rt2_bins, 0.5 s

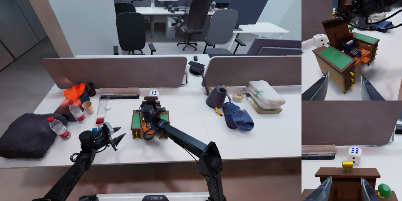R 499 12 255, 96 -3 -26, -2 -100 1, 44. L 333 186 203, 61 -78 -15, -79 -61 -2, 48. Camera -57 29 865, 69 -2 -72, -2 -100 1

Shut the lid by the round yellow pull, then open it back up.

0 117 129 131 128 128 128 127 128 128 128 128 128 128 113
